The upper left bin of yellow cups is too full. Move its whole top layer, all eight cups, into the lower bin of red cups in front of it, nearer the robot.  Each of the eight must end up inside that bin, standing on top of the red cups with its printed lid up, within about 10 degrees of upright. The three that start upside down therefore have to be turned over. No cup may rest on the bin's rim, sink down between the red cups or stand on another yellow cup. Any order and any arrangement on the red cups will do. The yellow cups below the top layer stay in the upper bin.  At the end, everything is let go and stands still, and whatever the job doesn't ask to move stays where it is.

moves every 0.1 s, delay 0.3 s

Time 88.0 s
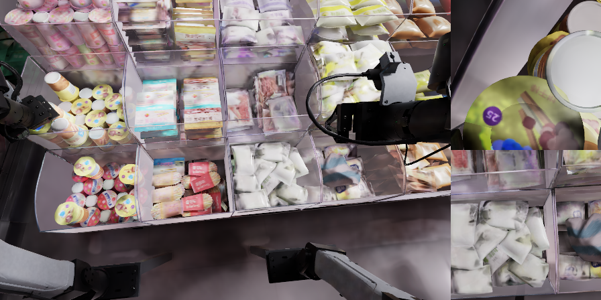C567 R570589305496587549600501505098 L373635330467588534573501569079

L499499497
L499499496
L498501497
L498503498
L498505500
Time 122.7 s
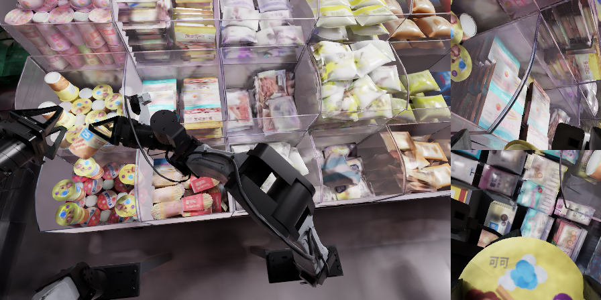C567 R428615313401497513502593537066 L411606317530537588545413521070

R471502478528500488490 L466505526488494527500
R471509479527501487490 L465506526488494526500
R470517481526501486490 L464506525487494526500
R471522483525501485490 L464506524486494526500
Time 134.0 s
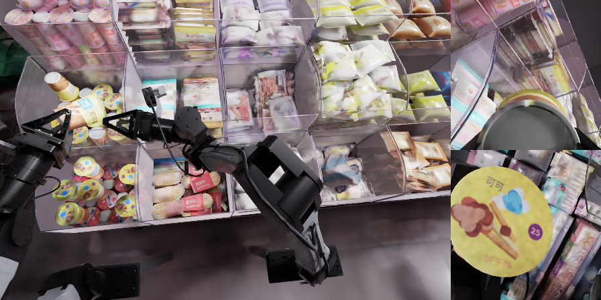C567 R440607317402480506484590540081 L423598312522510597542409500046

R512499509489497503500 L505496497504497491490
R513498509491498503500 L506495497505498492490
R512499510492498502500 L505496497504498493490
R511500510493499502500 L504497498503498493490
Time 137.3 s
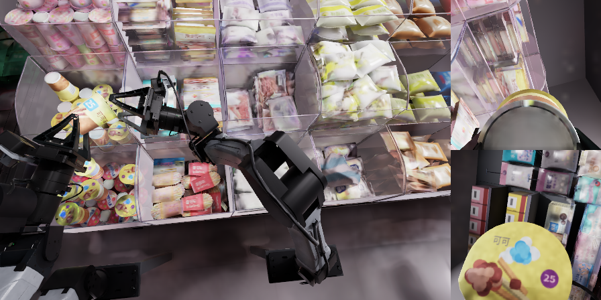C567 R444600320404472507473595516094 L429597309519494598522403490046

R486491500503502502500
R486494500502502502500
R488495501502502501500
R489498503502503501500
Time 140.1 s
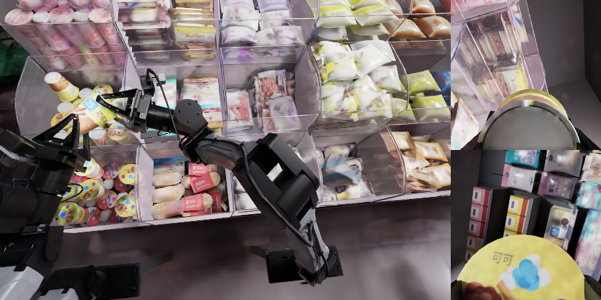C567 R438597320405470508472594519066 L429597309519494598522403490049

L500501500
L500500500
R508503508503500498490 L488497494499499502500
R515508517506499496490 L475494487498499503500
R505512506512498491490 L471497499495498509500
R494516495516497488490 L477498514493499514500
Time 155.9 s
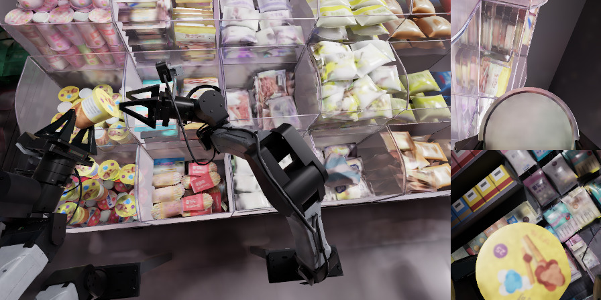C567 R449597324405470496479556580081 L426601314520495598477403500045

R501496500 L500498501
R501496500 L500498501
R501496499 L500498501
R501496499 L500498501
R501497499 L500498501
R501497499 L500498501
R500497499 L500498501
R500497499 L500498501
R501497499 L500498501
R501497499 L500498501
R500497499
hold
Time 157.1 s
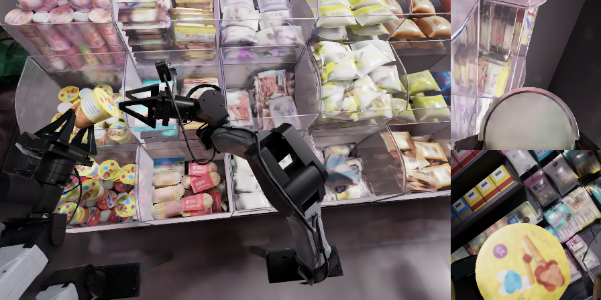C567 R449597324405470496479556580081 L426601314520494598477403499045

hold
hold
hold
R491501497500500501513
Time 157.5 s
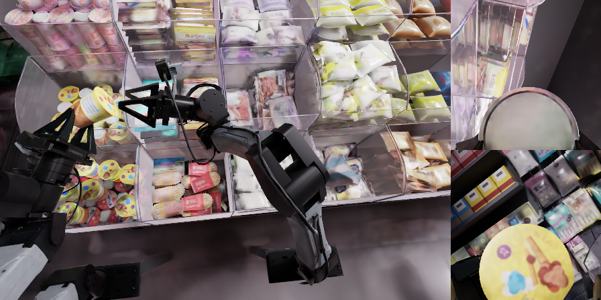C567 R450596323405470496479555581081 L426600315520494598477403499045

R484501494499499502513
R482501495499500502506
R478505494497500502500
R479511497496500501500
R480515501496501500500
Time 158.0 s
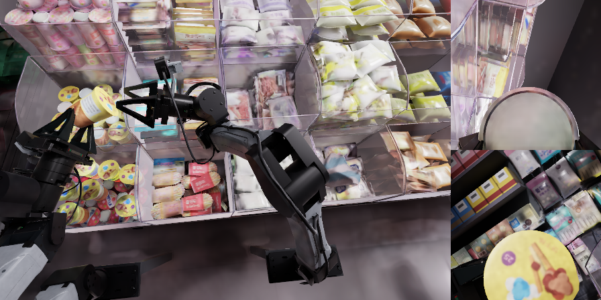C567 R448593322406467495477553582094 L426600315520494598477403499045

R481521503495501498500
R481526504494501497500
R481527504494501497500
R482526504495501497500
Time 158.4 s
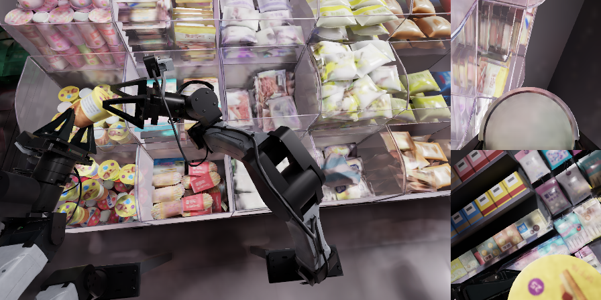C567 R445589320407464493475551582094 L426600315520494598477403499045

R483526504495501497500
R484526505496502498500
R486526505496502497500
R487527505496502497500
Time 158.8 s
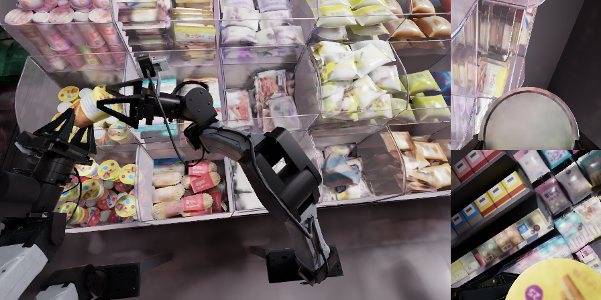C567 R443589320407465493474552581094 L426600315520494598477403499045

R489526505496501497500
R489525504497501497500
R489526504497501497500
R491523503497501498500
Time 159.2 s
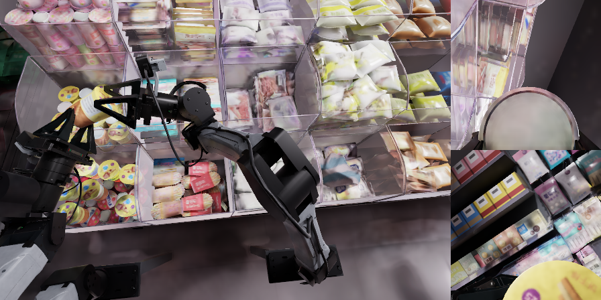C567 R442589320407465494475553581094 L426600315520494598477403499045

R493516501
R497505500
R501498501
R502497501
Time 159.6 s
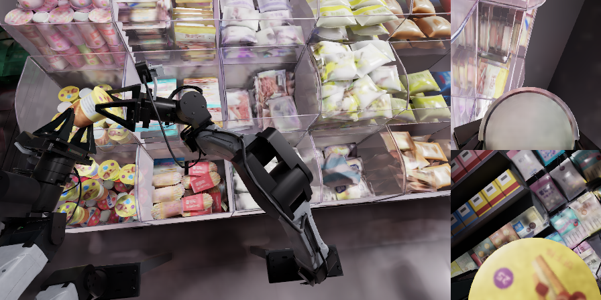C567 R439595321406467495476556580094 L426600315519494598477403499045

R501497500
R501497500
R501497500
R501497500
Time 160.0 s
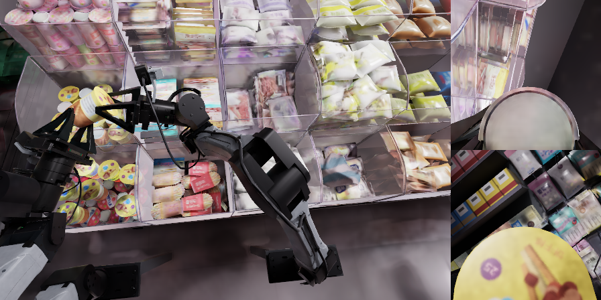C567 R439596321406467496477556579094 L426600315519494598477403499045

R501498500
R501498500
R501498500
hold
R501499500500500500460
R501499500500500500460
R501499500500500500479
R501499499501500500487
R501499499501500500487
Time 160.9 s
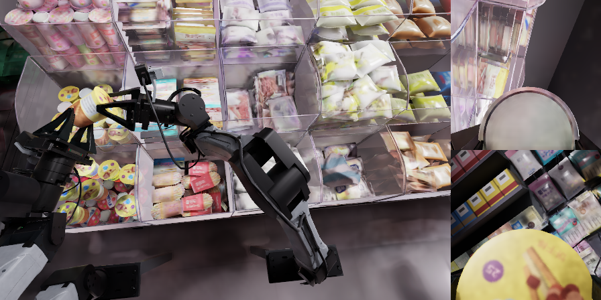C567 R439596321406466496477556580066 L426600315520494598477403499045

R500499499500500500487
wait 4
L500501500500499500537
L500501500500500500537
L499501500500499500521
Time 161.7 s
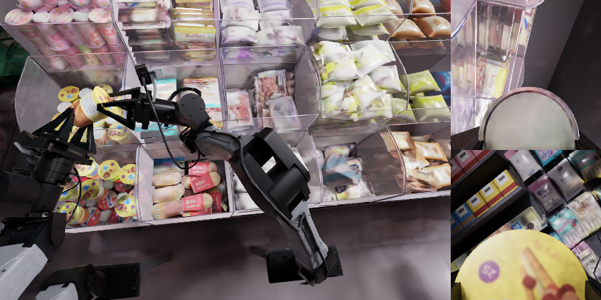C567 R439596321406466496477556580066 L426600315520494598477403499045

hold
hold
hold
R511498501501499498490 L485498496499501502500
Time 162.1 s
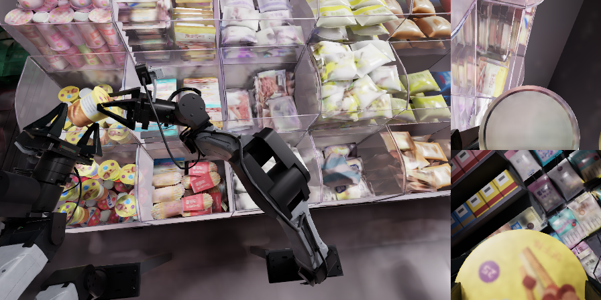C567 R439596321406466496477556580066 L427600315520494598477403499081

R522496502502499496490 L471495492498502505500
R522496501502499496490 L475493492498503505500
R511499490505499493490 L486486489499508512500
R496507478507498489490 L492487487496512517500
R487514469510497486490 L491488485496513522500
R483514462514496487490 L495486484497515525500
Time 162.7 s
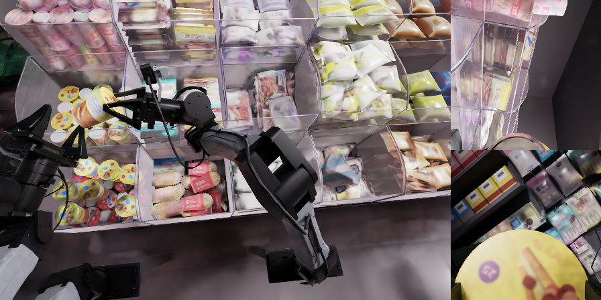C567 R442596321405470496479556580066 L418601313518499598479402503081

R483513461516495488490 L496488484497516527500
R484513464516496488490 L496487484498516529500
R484514466516496488490 L494487485500516530500
R484514467516497489490 L492490486500516530500
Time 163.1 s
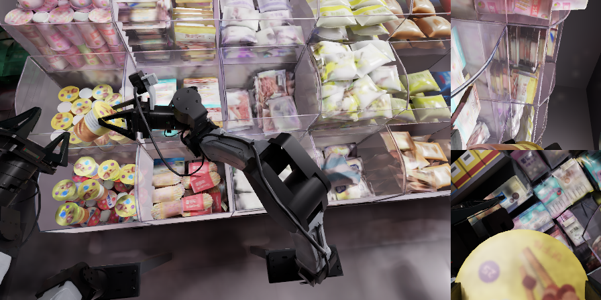C567 R438602314401487494487557581066 L412601310525515596495401517081

R484513470516498490490 L490493487499516529500
R483511472516498490490 L488493487500516530500
R482508475516499490490 L487492488501516531500
R481502476517499492490 L486493487501515531500
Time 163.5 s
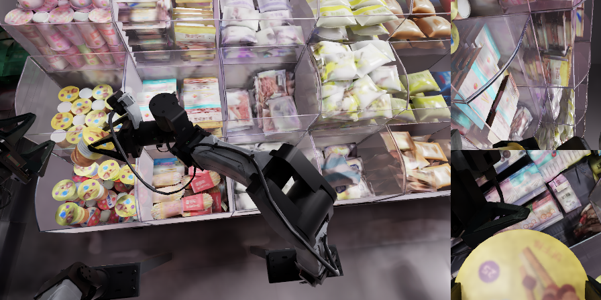C567 R432610303401506487492552585066 L409600304532531589520405526081

R479497477517499493490 L486494487500515531500
R479497478517498493490 L484495487499514531500
R478499479516498492490 L482497488498513531500
R477503480516499491490 L481499487497512530500
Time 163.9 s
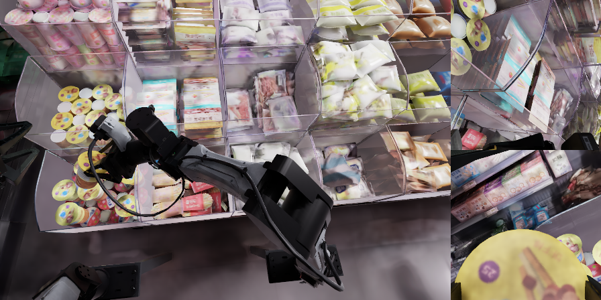C567 R427620292405525485497545589066 L406599299535546581545415529081

R477513482515499489490 L480500486495512529500
R476523484514499487490 L480501486494511529500
R476535489513499485490 L479501486494511528500
R477543492513499484490 L480502484493511527500
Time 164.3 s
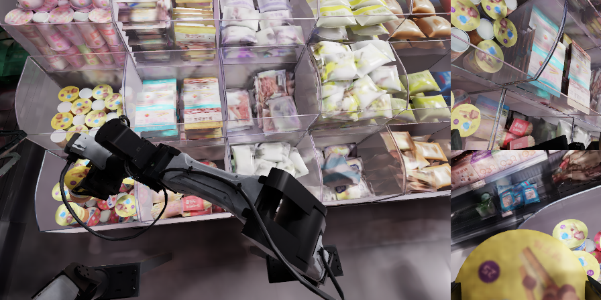C567 R420621282410541486500531595066 L402597294531561573571434525081

R479543496513499483490 L480503484492510526500
R480541498513498484490 L480503484491510526500
R484528501510499490490 L485503488493507518500
R486526503509499491490 L485503488493506517500
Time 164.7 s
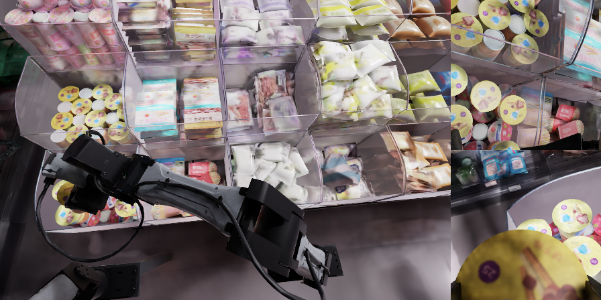C567 R415630277419557489501522598066 L398597291522571566587455520081

R488527503508499490490 L487503488493506515500
R487528502508499490490 L488502488494506514500
R491525500506499493490 L491502492495504510500
R493524500504499494490 L493502493496503508500
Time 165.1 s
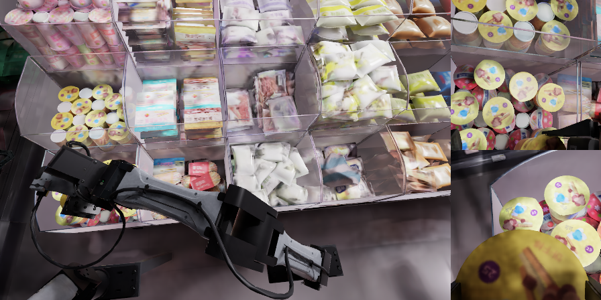C567 R412637276428569493502512599066 L394597287511579560596475515081

R496522501503499494490 L494502493496502507500
R495521501503499494490 L494501493496502507500
R496523500503499494490 L495500493497502506500
R495523499503499494490 L495500493497502506500
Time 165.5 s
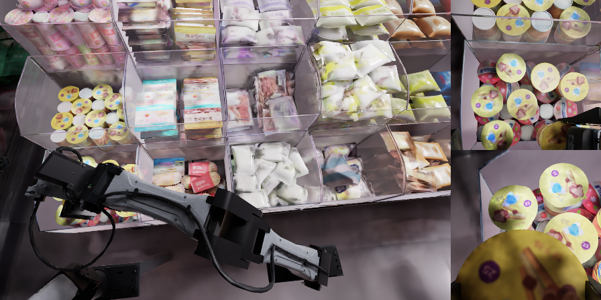C567 R410642276433575497501506600066 L391598285504583556599487511081

R496523499502499494490 L496500493497502506500
R496523499502499494490 L496499493498502506500
R497521499501499495490 L498498494498501504500
R496517499501499497490 L500498495
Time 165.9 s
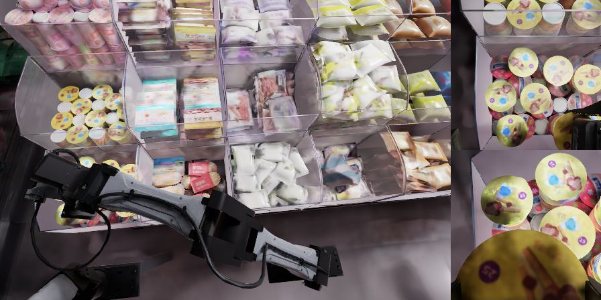C567 R410645276438578499501502600066 L389598284500585553599495509081

R497515498 L501497496
R497514498 L502497497
R497514497 L502497497
R497514497 L503497497
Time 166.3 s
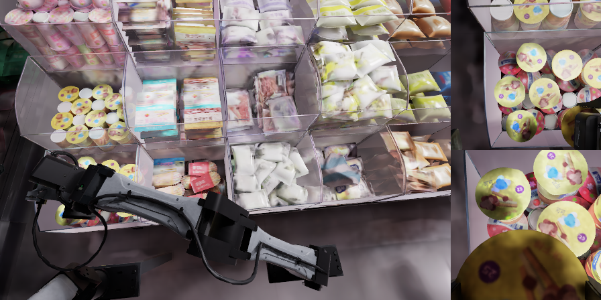C567 R409647277440580500501500600066 L388599283497586551600499508081

R498512497 L502497498
R499508499 L501498498
R500502500 L501499499
hold
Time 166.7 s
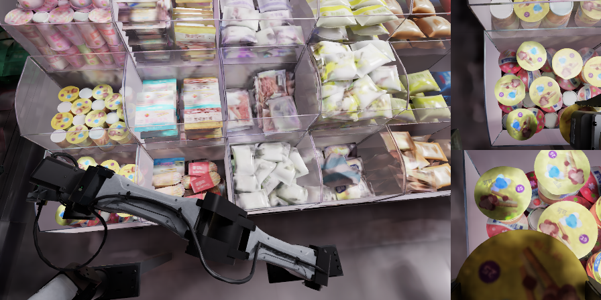C567 R409649276441581500500500600066 L388598282497586551600499508081

R500498500
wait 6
R502509499
R504520498
R507536496
R508535496
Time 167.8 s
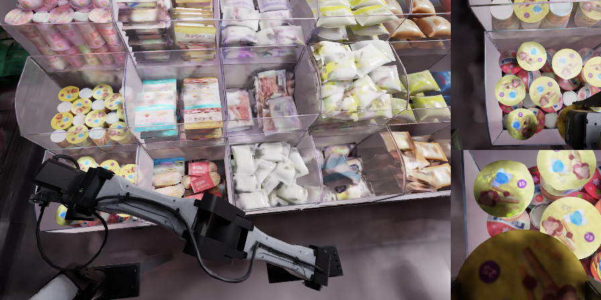C567 R408651276441581500500500600066 L388598282496586551600500508081

R504521498
R504520497
R504523497
R505526497
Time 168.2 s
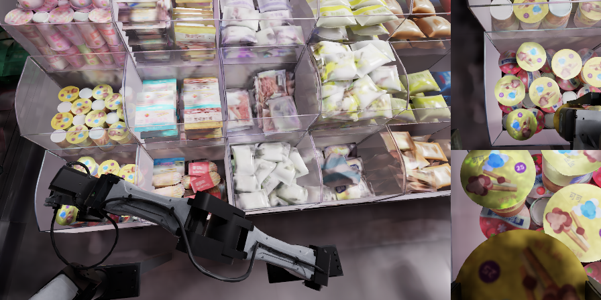C567 R409661276441580500500500600066 L388598282496586552600499508081

R506528497499500497490
R508528496498500496490
R509530496498500495490
R508530496498500495490
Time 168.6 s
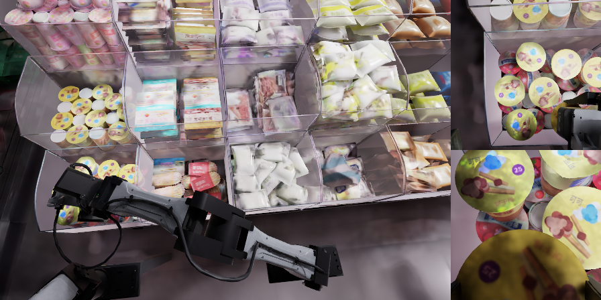C567 R407663277438579501500499600066 L388598282497586552600499508081

R507530496498500495490
R507531497498500495490
R507530497498500496490
R506526497499500497490
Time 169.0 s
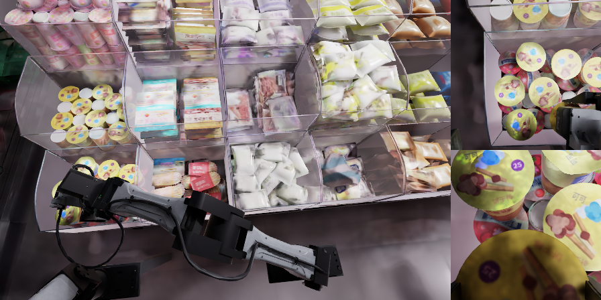C567 R407666277438579501500499600066 L388598282497586552600499508081

R507522497499500496490
R508521497499500495490
R508521497498500495490
R508520497498500496490
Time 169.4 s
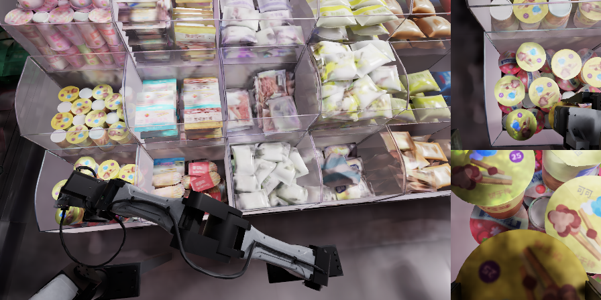C567 R407669277438579501500499600066 L388598282497586552600499508081

R507518496499500496490
R507515497499500497490
R505511498
R502507498
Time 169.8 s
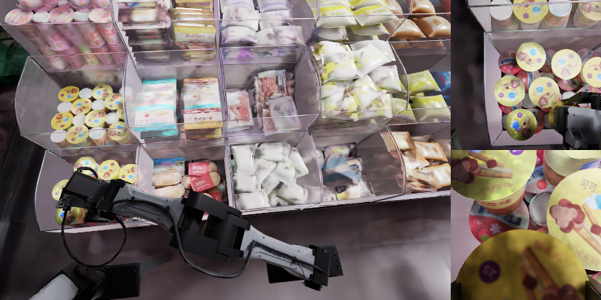C567 R408671276439579500500499600066 L388598282497586552600499508081

R500503499
hold
hold
hold
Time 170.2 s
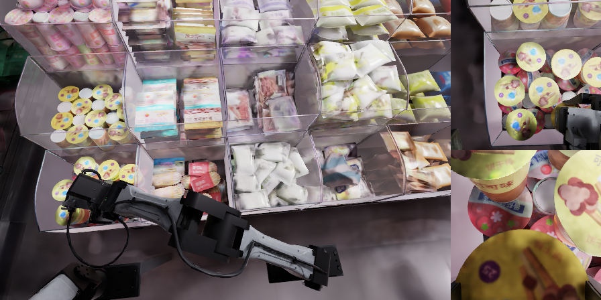C567 R409674276441581500500500600066 L388598282497586552600499508081

hold
R500499500500500500517
R500499500500500500517
R500499500500500500512
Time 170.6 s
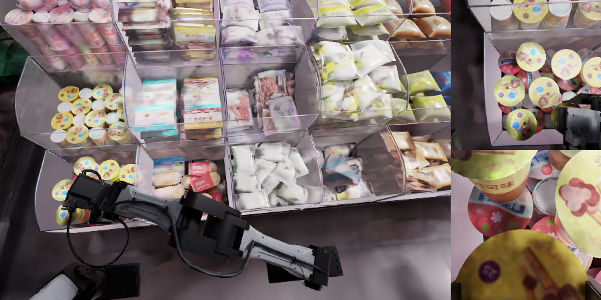C567 R409674276441581500500500600066 L388598282497586552600499508081

hold
hold
hold
R498493501
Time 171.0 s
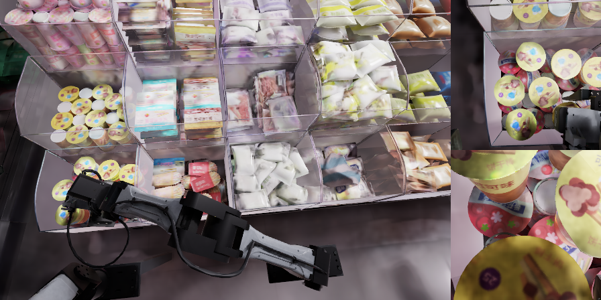C567 R409674276441581500500500600081 L388598282497586551600499508081

R496487502
R493472503
R487456504501500503500
R486440505501500504500
R487431505502500505500
R497427506502500506500
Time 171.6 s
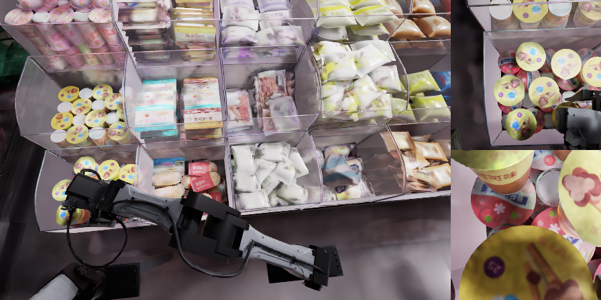C567 R410672275445583499500502600081 L388598282497586551600499508081

R509428507502501505500
R528430510501501504500
R519430512503500508500
R527425516503500509500
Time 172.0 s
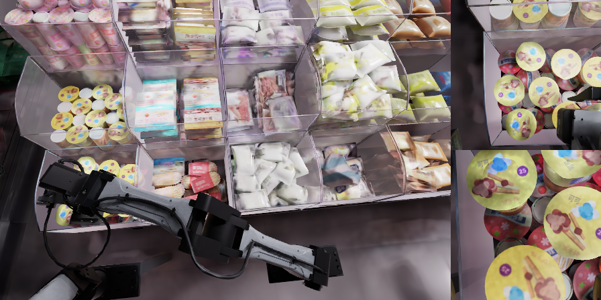C567 R410657276446584498500502600081 L388598282497586551600499508081

R537432521502500508500
R549438523501500505500
R550434524501499506500
R550432521501498506500
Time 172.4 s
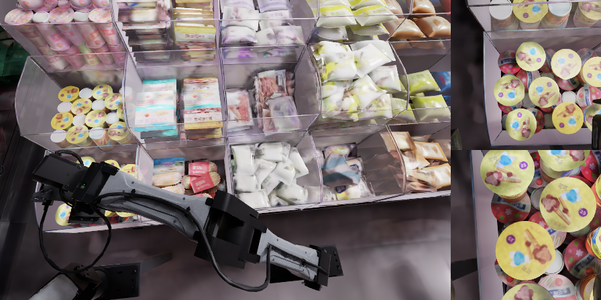C567 R418644276445584499500501600081 L388598282497586551600499508081

R550433518501497506500
R551436517501497506500
R551439517501497506500
R552440516501497506500
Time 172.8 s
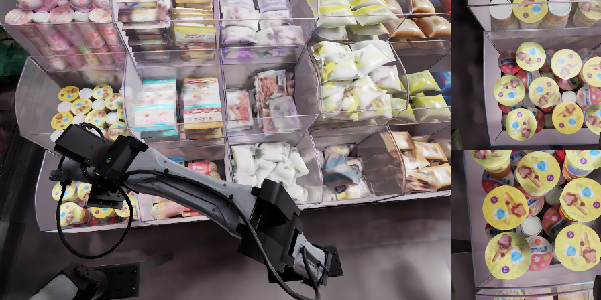C567 R434630284446584500502501600081 L388598282497586551600499508081

R552442515501497507500
R551443514502497507500
R541452508502496507500
R528461502502496507500
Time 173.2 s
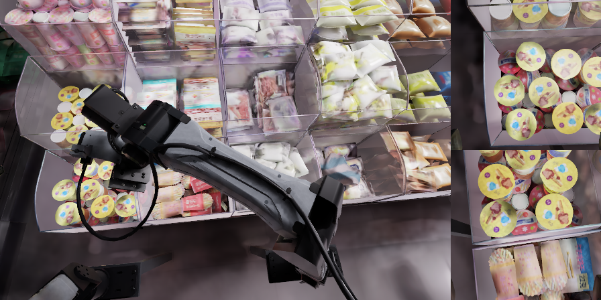C567 R451615290446584500503502600081 L388598282497586551600499508081

R517467498502496507500
R515471497502497506500
R514471498502498506500
R514471499503499507500
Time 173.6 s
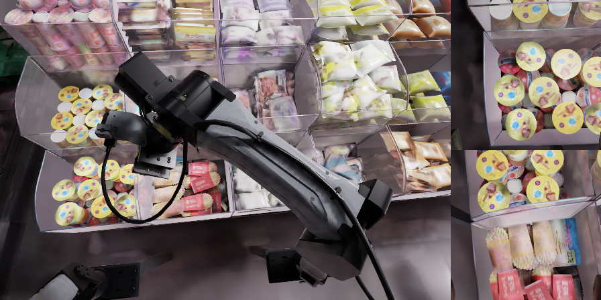C567 R463607293446584499502503600081 L388598282497586551600499508081

R514471499502499507500
R514473498502499506500
R514476498501499505500
R511479498501499505500
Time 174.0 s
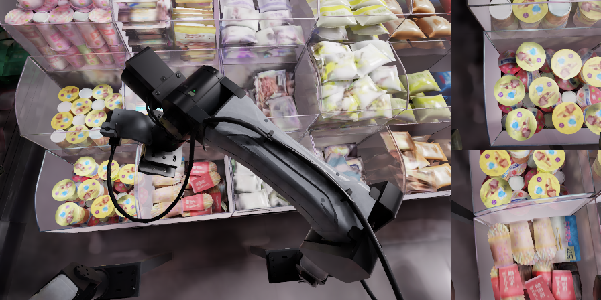C567 R466605293445584498501502600081 L388598282497586551600499508081

R509479498501499505500
R507479497502499506500
R507479497502499506500
R507479497502499506500
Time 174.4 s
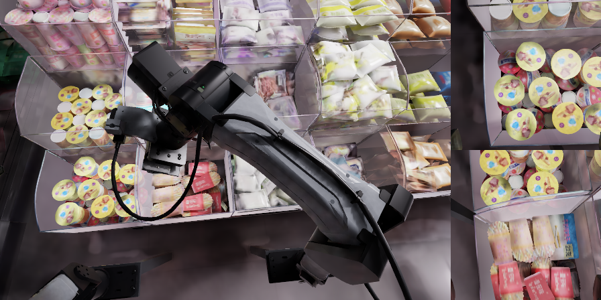C567 R468604293445583498501502600081 L388598282497586551600499508081

R506480498501499505500
R505484498501499504500
R502490499
R500494500
